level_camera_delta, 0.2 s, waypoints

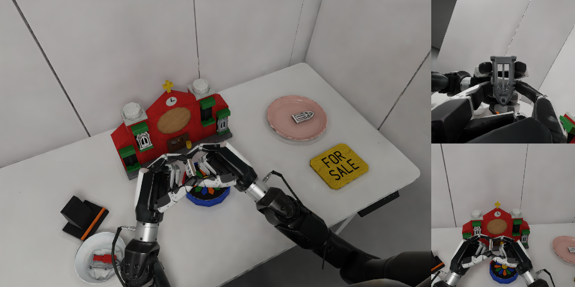R -59 566 350, -88 -19 -44, -33 -42 85, 30, tips -8 123 177, -6 176 177, -9 118 108, -35 125 113, -59 129 105. L -57 540 337, 89 -42 17, -36 -43 83, 31, tips 8 123 181, 8 176 179, 12 122 112, 39 125 116, 64 129 106. Camera 789, 0 80 60, 100 0 0

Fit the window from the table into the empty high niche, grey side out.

R500500500500500500490 L500500500500500500484t500500500i500500500
